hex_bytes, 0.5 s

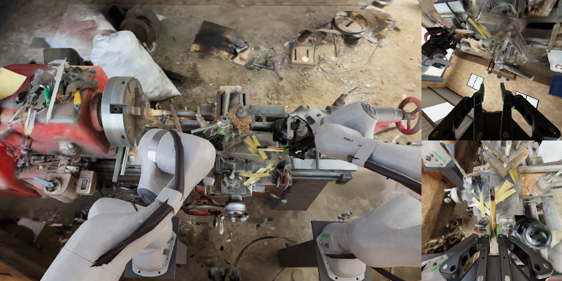R 285 917 421, -49 87 4, 11 2 99, 15. L 3 738 403, 44 48 76, -88 39 27, 44. Camera 1129, -1 89 45, 100 2 0

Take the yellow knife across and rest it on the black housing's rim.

7828F579F6B57FA9D3FF754E8DD8E174378C74880D
